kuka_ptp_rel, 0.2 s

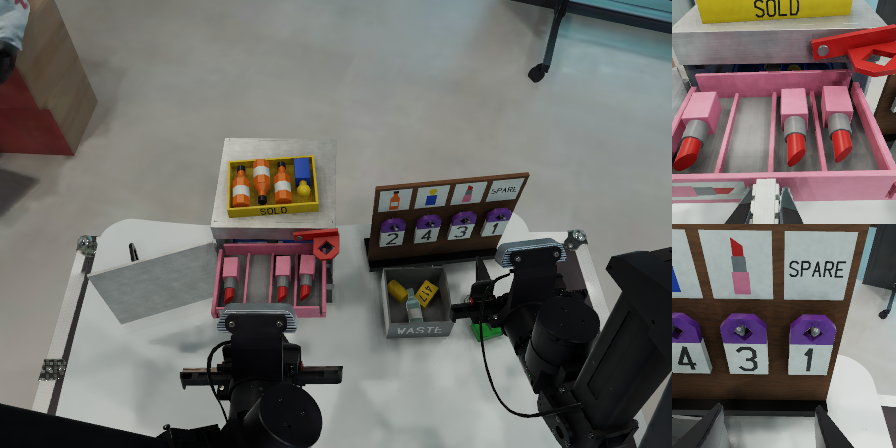R joints 11 106 9 85 7 1, 355 -248 130, 96 8 -26, 8 -100 1, 45. L joints -69 94 29 32 -63 -29, 259 57 172, 95 -3 -30, -3 -100 0, 12. Camera -28 -5 780, 57 -3 -82, -4 -100 1

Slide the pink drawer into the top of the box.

R: GRIP(45.6)
L: PTP_REL {A1 2.18, A2 1.06, A3 0.54, A4 2.49, A5 1.90, A6 2.28}
L: GRIP(0.0)
